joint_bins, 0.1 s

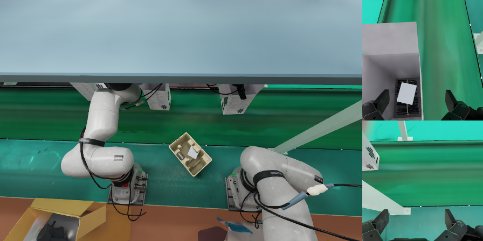R joints -21 -65 -48 -143 -20 110 -51, 134 -687 408, 51 -3 -86, -2 -100 2, 89. L joints 5 77 -88 -90 75 123 5, 446 -320 238, 2 -52 -85, -100 -2 -1, 89. Camera -100 -7 901, 47 5 -88, 5 -100 -4

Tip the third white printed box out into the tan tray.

128 128 128 128 128 128 128 255 128 128 128 128 128 128 128 255
